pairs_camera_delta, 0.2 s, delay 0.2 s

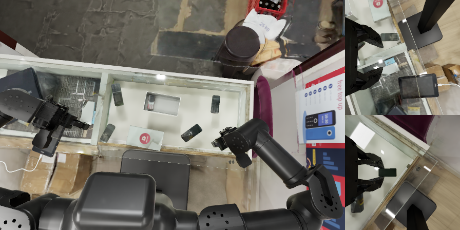R 237 131 985, -1 16 99, -86 51 -9, 29. L -435 34 904, -1 15 99, -89 -46 6, 67. Camera 1006, 1 -15 -99

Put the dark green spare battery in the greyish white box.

R: position x=-11 y=-12 z=-30 rotation rx=-0.6 ry=-0.5 rz=+1.6 grip=-14 | L: position x=+37 y=+6 z=+11 grip=+1
